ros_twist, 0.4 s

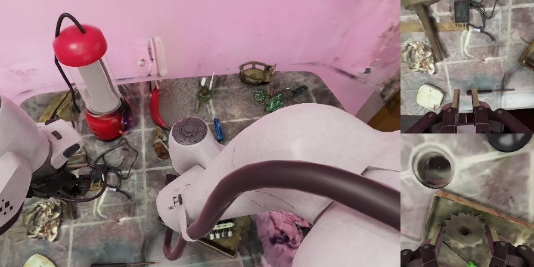R 407 -56 11, 0 0 -100, -15 -99 0, 66. L 360 215 196, 1 0 -100, -3 -100 0, 22. Camera 110 -43 850, 50 -5 -86, -11 -99 0

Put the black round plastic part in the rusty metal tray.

right_twist: {linear: {x: -0.001, y: 0.000, z: 0.033}, angular: {x: 0.00, y: 0.00, z: 0.00}}
right_gripper: {position: 0.077}
left_twist: {linear: {x: 0.000, y: 0.000, z: 0.000}, angular: {x: 0.00, y: 0.00, z: 0.00}}
left_gripper: {position: 0.021}
